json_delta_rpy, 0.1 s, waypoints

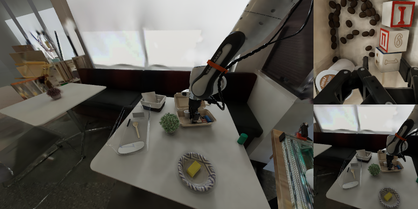R 501 -128 31, -5 9 -99, -65 76 11, 50. Camera 334 401 518, 56 -62 -56, -77 -63 -7

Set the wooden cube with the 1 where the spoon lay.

{"arm": {"position": {"x": -6.9, "y": 0.7, "z": 0.4}, "rotation": {"roll": -3.8, "pitch": -1.8, "yaw": -0.9}}}
